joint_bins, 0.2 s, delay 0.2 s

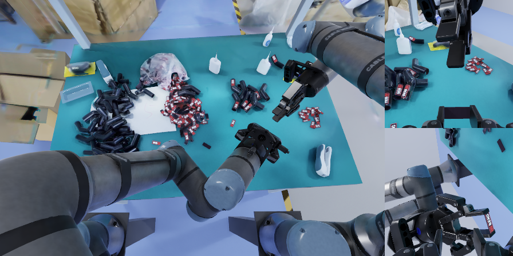R joints -93 -111 -98 -131 134 -59, 352 -261 222, -64 73 -25, -6 -36 -93, 41. L joints -141 -109 -132 26 97 -9, 306 -234 164, 61 -56 -57, -64 -76 6, 33. Camera 82 -2 761, 39 0 -92, -1 -100 0

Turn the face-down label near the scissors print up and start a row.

130 126 128 125 127 124 119 129 122 130 177 127 126 1
